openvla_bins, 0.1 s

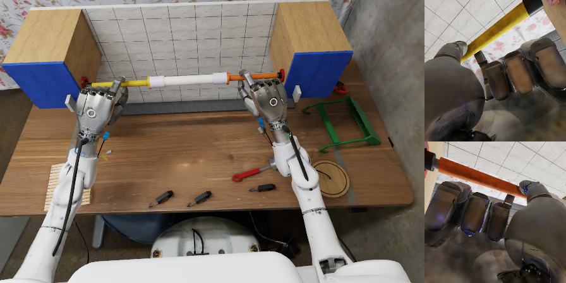R 83 -187 787, -46 -68 57, -13 68 72, 11, tips -39 -156 236, -40 -176 238, -19 -147 138, 2 -150 134, 22 -156 126. L -253 -165 772, 17 -73 66, -8 -68 -73, 12, tips -67 158 222, -68 180 224, -35 155 128, -17 158 123, 1 165 116. Camera 903, 0 -52 -85

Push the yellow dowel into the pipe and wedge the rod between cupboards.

128 127 128 128 129 128 0 128 128 128 128 128 128 128 128 128 128 128 128 128 128 128 128 126 129 127 129 129 0 128 128 128 128 128 128 128 128 128 128 128 128 128 128 128
